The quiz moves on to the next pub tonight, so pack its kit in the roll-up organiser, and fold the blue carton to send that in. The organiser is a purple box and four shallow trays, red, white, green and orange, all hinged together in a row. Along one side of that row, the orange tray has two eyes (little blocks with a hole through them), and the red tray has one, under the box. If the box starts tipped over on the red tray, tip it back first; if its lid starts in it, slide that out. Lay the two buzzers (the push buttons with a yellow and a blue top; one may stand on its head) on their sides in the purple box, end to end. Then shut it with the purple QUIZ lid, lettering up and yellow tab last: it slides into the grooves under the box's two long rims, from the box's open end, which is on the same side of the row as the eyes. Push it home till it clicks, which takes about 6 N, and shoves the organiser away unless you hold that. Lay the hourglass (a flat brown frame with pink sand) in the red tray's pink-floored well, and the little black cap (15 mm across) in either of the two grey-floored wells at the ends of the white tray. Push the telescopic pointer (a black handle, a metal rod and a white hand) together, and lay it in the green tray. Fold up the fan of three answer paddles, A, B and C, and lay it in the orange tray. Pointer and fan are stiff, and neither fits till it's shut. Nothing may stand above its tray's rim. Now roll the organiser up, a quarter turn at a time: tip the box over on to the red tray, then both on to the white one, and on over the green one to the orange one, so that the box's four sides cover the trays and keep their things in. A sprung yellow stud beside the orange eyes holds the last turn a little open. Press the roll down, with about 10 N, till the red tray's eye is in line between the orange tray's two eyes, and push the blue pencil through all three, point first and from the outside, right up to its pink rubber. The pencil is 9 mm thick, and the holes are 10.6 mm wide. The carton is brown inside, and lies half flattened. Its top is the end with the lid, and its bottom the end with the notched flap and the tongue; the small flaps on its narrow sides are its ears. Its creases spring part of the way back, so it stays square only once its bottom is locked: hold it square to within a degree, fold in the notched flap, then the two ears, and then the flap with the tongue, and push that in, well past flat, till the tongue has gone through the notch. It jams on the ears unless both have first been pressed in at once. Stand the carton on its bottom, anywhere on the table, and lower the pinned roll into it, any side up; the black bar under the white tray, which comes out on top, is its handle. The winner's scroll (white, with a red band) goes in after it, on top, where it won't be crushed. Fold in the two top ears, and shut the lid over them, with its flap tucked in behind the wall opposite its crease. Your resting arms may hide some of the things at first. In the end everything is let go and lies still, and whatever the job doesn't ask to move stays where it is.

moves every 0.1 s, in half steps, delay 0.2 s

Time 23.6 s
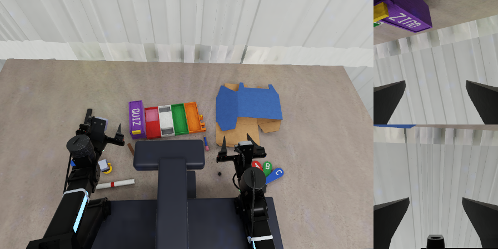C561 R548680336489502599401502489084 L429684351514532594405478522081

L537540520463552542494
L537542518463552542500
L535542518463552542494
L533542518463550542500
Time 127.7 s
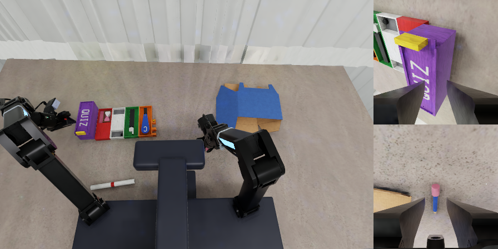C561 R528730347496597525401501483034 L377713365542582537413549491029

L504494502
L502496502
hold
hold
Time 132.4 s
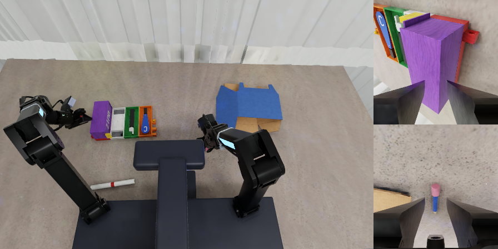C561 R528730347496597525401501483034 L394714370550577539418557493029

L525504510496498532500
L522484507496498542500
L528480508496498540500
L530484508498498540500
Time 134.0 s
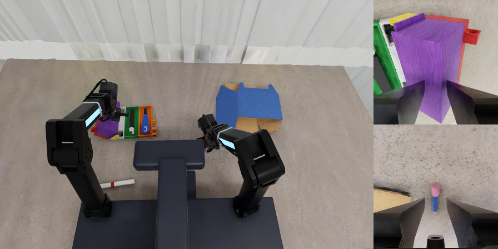C561 R528730347496597525401501483034 L415712373461587530408461495029

L550532505500494532500
L528522502501494520500
L500506496501492510500
L507480490502494496500
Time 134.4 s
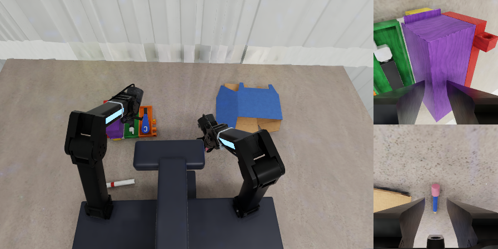C561 R528730347496597525401501483034 L424717375447580530416446497029

L517460483501496490500
L505454486504496468500
L486460493507496446500
L462472496508496434500
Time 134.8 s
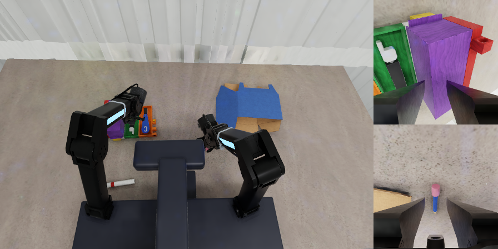C561 R528730347496597525401501483034 L427712373453583529412452496029

L460476496508498432500
L460484498508500430500
L460486498508502428500
L456500497508504428500
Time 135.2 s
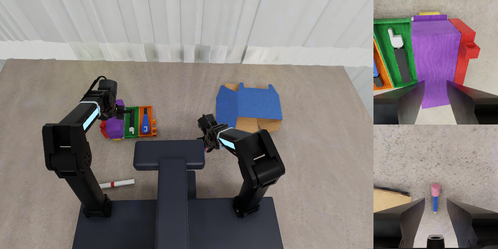C561 R528730347496597525401501483034 L419708371492594532401495490029

L454510497508504430500
L456530495508504428500
L456538495508504428500
L476526499507504454500
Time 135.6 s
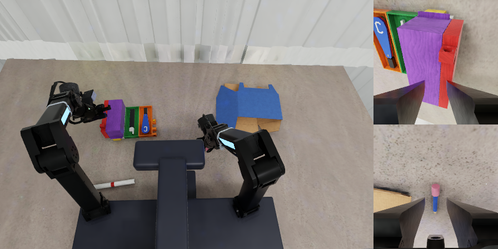C561 R528730347496597525401501483034 L410709371529588537407535490029

L498506498503504482500
L510492505504504498500
L504494502
hold
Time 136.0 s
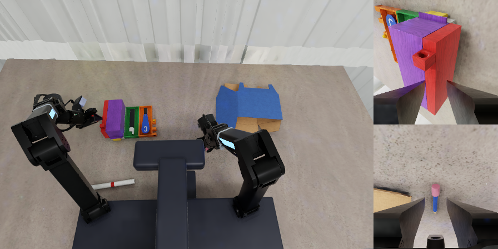C561 R528730347496597525401501483034 L406714370551577539419558492029

hold
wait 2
L513516509
L525532518500500502500
L531518518497500518500
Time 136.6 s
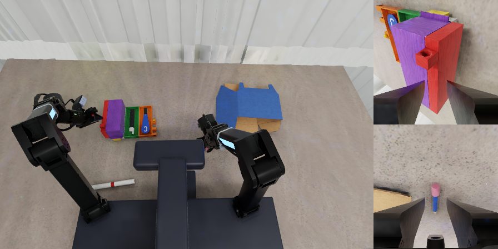C561 R528730347496597525401501483034 L406713371551577539418557493029

L527498510494498534500
L526480506494498542500
L532476506496498542500
L534480506498498542500
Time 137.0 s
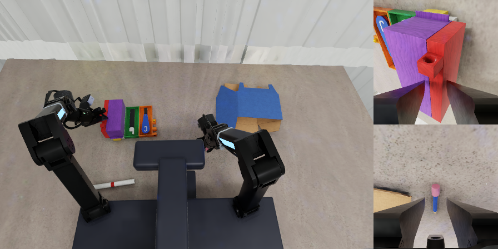C561 R528730347496597525401501483034 L411715372536586537409541493029

L536482506498498542500
L536484506496498540500
L538486506496498540500
L540488506496498540500
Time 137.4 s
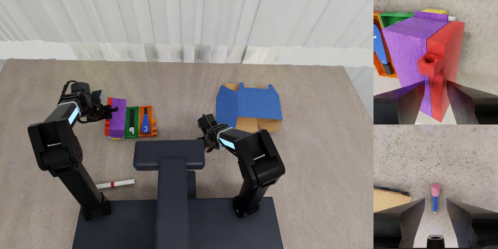C561 R528730347496597525401501483034 L416711373509593534401513492029

L542490506498498540500
L542494506498498540500
L544496507498498540500
L544500507498498542500
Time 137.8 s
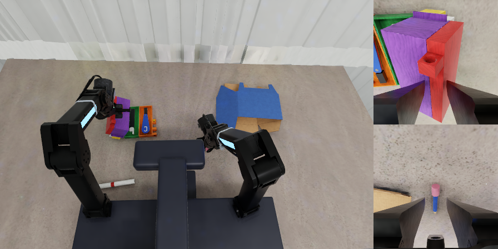C561 R528730347496597525401501483034 L422709374483593532401484493029

L544504507498496542500
L548510505498496538500
L552516503498494534500
L552524503496494530500
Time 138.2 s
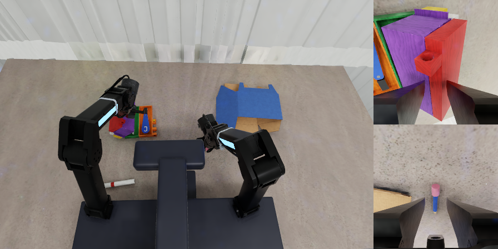C561 R528730347496597525401501483034 L432708375459586531409459495029

L552532501496494528500
L524522497499494520500
L496504496501492514500
L505480490502494498500
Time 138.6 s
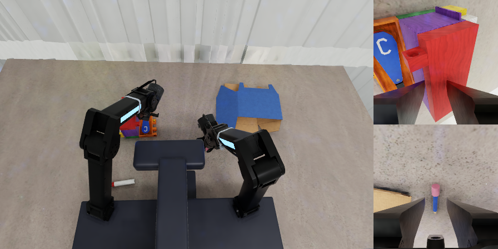C561 R528730347496597525401501483034 L442713376448580529415447497029

L517462485500496492500
L511460489502498466500
L496470494501498444500
L472478498502496432500
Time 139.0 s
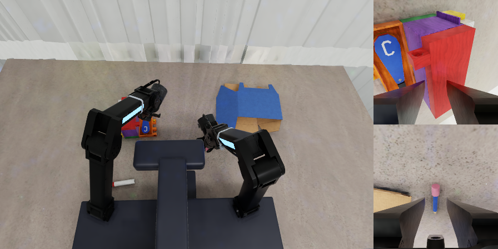C561 R528730347496597525401501483034 L444709374451583528413450496029

L468478502502498428500
L466478502502502426500
L462480502502504426500
L458494499502502428500
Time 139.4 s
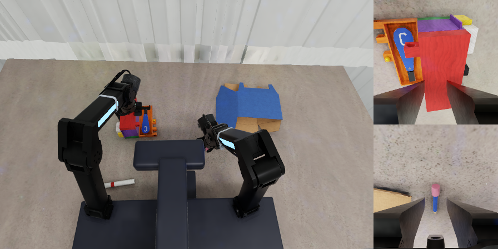C561 R528730347496597525401501483034 L439705373490596528401492492029

L458506498504502428500
L460528500504504426500
L460546500505504424500
L480534499503504452500
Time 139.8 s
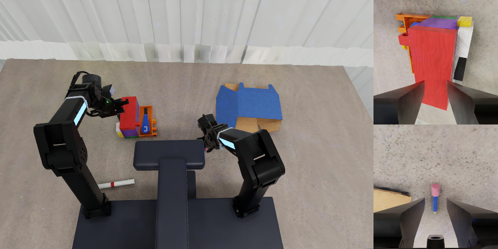C561 R528730347496597525401501483034 L430704373534589530408538491029

L498510500503504480500
L512494505504504496500
L504496502
hold
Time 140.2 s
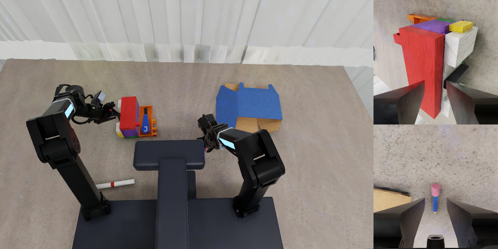C561 R528730347496597525401501483034 L426709373557576531422562492029

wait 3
L513516509
L527532516500500502500
L533522514499500518500
L530506508496498534500
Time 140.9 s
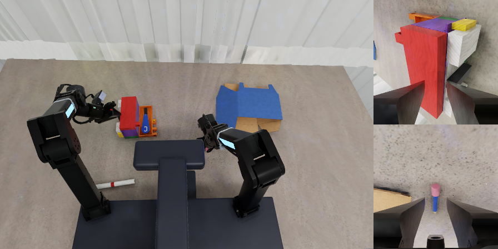C561 R528730347496597525401501483034 L428710374557576531422562493029

L528488506496498542500
L536484506498500540500
L540484506496500538500
L540486506496498540500
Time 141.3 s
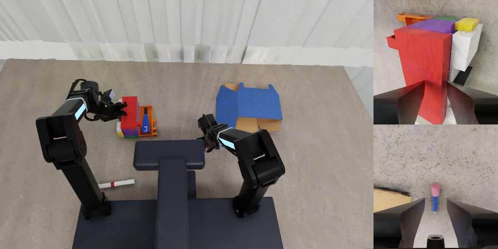C561 R528730347496597525401501483034 L432712375539587529410543492029

L542488506498498540500
L540492506498498540500
L540496506498498538500
L536498506496498540500
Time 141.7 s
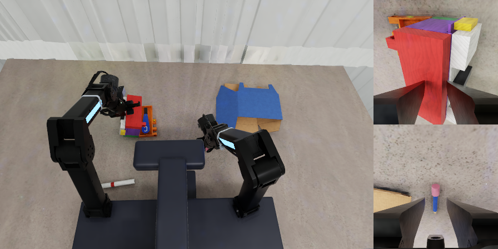C561 R528730347496597525401501483034 L439709376511596526401513492029

L534502504496496542500
L532506502495496544500
L534510502495496546500
L534514502495496546500
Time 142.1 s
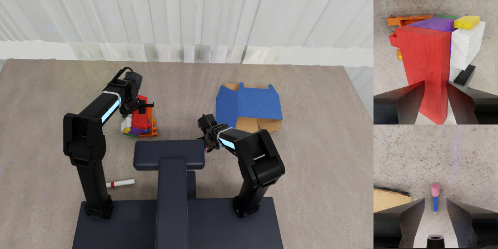C561 R528730347496597525401501483034 L447708377491596525401492494029

L536520502497494546500
L536524502497494548500
L530530502497494550500
L524532501497494552500
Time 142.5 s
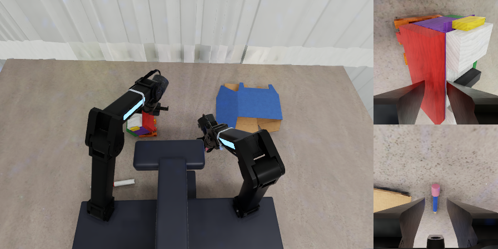C561 R528730347496597525401501483034 L459712378465591522406465496029

L504516498500494536500
L496508496501494516500
L498484498500514494500
L498460502499534486500
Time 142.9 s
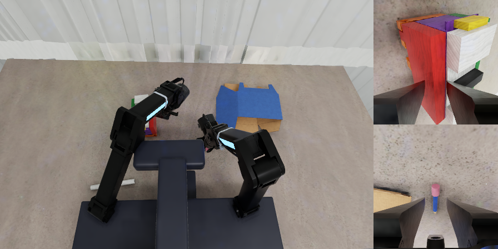C561 R528730347496597525401501483034 L463715379446582521416446496029

L496456508499552476500
L489466515502560474500
L483484515500564472500
L483488517500568472500
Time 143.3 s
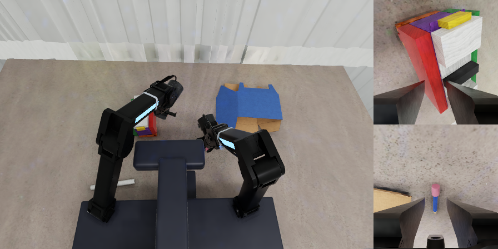C561 R528730347496597525401501483034 L461709378466589531411459519029

L485486517500568470500
L485488515500570470500
L483490511500570470500
L483492509500570470500
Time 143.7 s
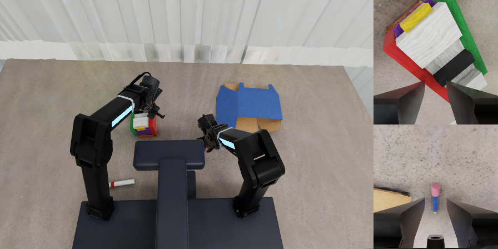C561 R528730347496597525401501483034 L457707379494593536417475550029

L484492507502570470506
L482494503500570470506
L480498501498570470506
L478502497498570468500
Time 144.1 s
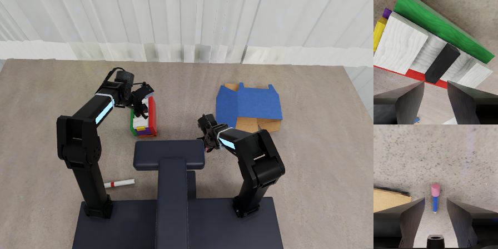C561 R528730347496597525401501483034 L453705381527591532440490580032

L476504493498570468500
L475506490498570468500
L487504485497546480500
L501504480495522490500
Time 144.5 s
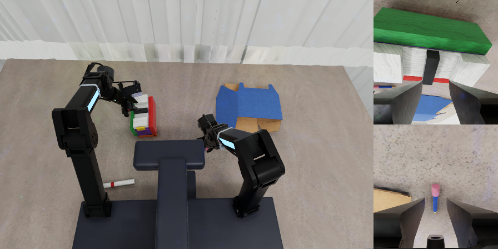C561 R528730347496597525401501483034 L446705384556582513482497598036

L511498489496508496500
L510500495496504496500
L504504492496502496500
L504504492
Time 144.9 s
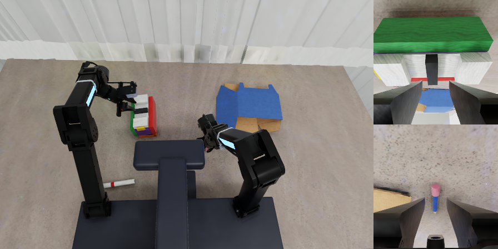C561 R528730347496597525401501483034 L445705383560580507491498600036

L502504496
L502502498
hold
hold
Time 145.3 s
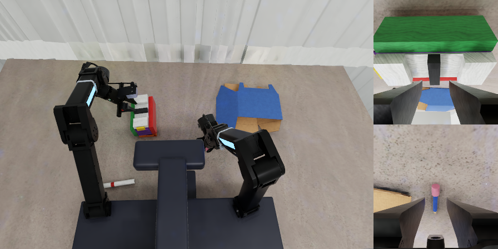C561 R528730347496597525401501483034 L446705382561579505492500600036

hold
R500516500494504500500 L512514501500498500500
R502530498486508497500 L524530501
R500540498488506499500 L530536506
R500538496494504500500 L529534510
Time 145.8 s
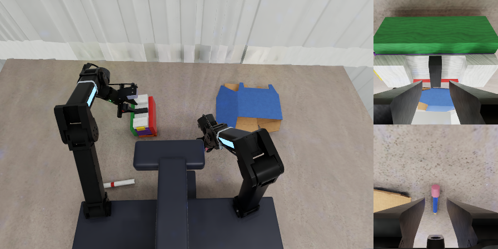C561 R528731347497597523401501484034 L447707381562579505492500600036

R500524500500502502466 L516522507500498500464
R500510502500502502466 L506512504500498500464
R498502502500502500480 L500502504500498500478
R498502500500500500488 L500500502500498500483
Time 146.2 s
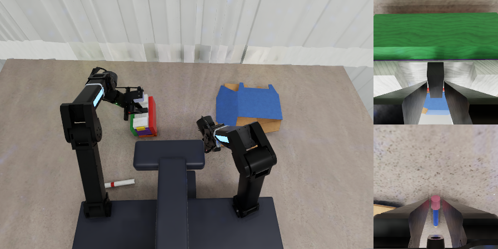C561 R528737346498598519401501485017 L451712382562579505492500600020

R500502500500500500488 L500500502500498502483
R502502500500500500488 L500500502500498502483
R492474498498498504490 L520500505500486502490
R484444497497496510490 L540498508500474504490
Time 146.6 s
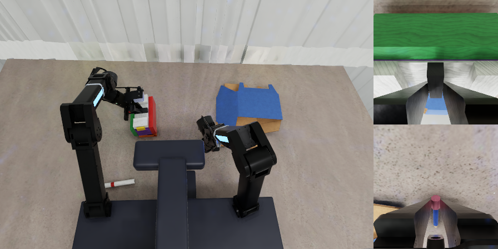C561 R528737347498598520401500486013 L451712382562579505491500600018

R458454498494490526490 L555496511500468504490
R440484494492486538490 L563496516500466500490
R428504490489482545490 L565494518500466496490
R426504496491482548490 L565494518502464496490
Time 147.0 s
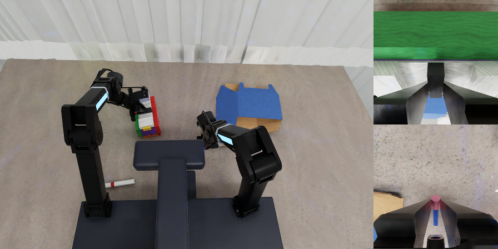C561 R523730347488598518402491483013 L457713382557581513477500597018

R424502497491480548490 L549502515502478500490
R424502497491480548490 L531512512500492502490
R422500499493482550490 L517520509500498504490
R424500499493482550490 L514526507498500508490
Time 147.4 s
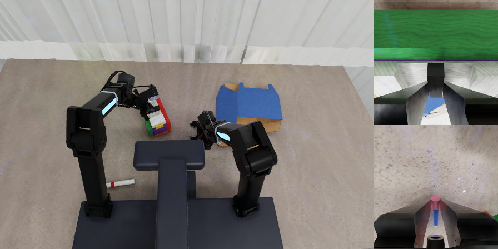C561 R509732345456590506412459475013 L466713385553582523460501592018

R439502508496486538490 L514534507497500510490
R453506517498490526490 L514540505497502512490
R469512524501494514490 L510538503497502510490
R476518529502496508490 L506536500497500510490
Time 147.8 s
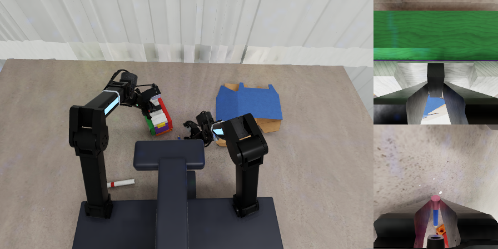C561 R499734345438579499425441471013 L467713386552582523459500591018

R485510517 L506536498498500508490
R492502506 L506534496498500508490
L506534496498502508490
L506534496498502508490
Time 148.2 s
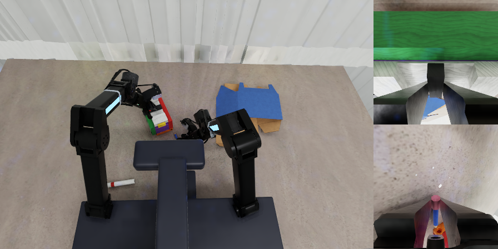C561 R495736350435576499428437470013 L467713386551583523459500591018

L506534496498502508490
L504534496498502508490
L506534496498502508490
L506534496498502508490
R494500508502498498490 L504534496498502508490
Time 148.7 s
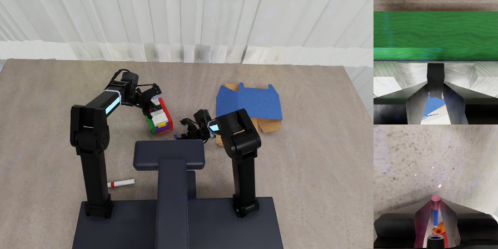C561 R495736350434575498429437469013 L467713386551583523459500591018

R487500515504496498490 L504534496498502508490
R487500519 L504534496498502508490
R491500519 L504534496498502508490
R493500520 L504536496498502508490
R493500522 L504536496498502508490
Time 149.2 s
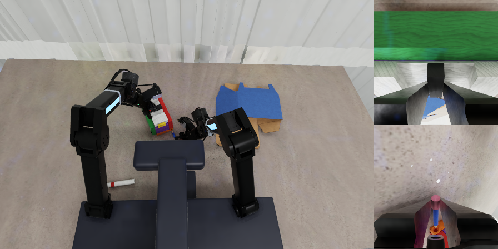C561 R493736352434575498429438467013 L467713386551583523459500591018

R495500522 L504534496497502510490
R495500520 L504534498497502510490
R495500520 L504534496498502508490
R493500520 L504534496498502508490
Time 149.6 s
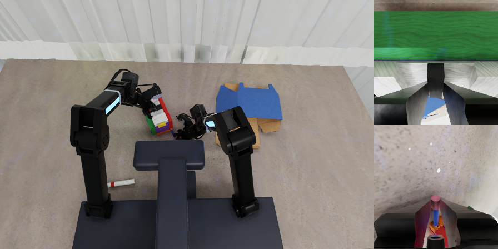C561 R491736356434575498429438467013 L467713386551583523459500591018

R493500522 L504536496498502508490
R495500522 L504536496498502508490
R495500522 L504536496498502508490
R495500522 L504534496498502508490
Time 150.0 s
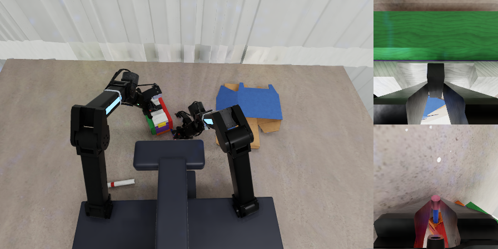C561 R489736360434575498429438467013 L467713386551583522459500591018

R493500522 L504536496498502508490
R493500522 L504536496498502508490
R493500524 L504536496498502508490
R495500524 L502536496498502508490
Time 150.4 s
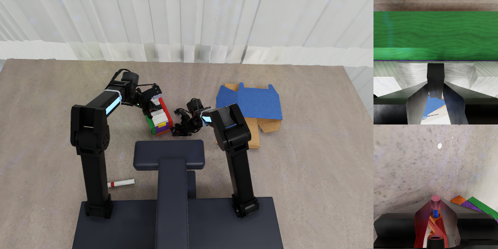C561 R488736363434575498429438467013 L467713386551583522459500591018

R495500518 L502534496498502508490
R497500510 L504536496498502508490
R497500510 L504536496498500508490
R497500514 L502536496498502508490
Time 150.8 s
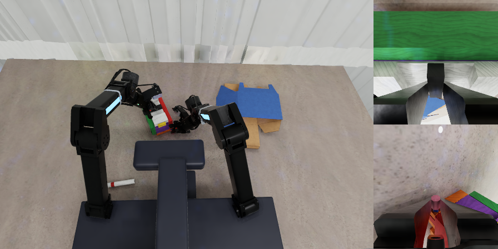C561 R486736367434576498429438466013 L467713386551583523459500591018

R497500518 L504534496498502508490
R497500514 L504534496498502508490
R497500514 L502536496498500508490
R499500516 L502536496498500508490
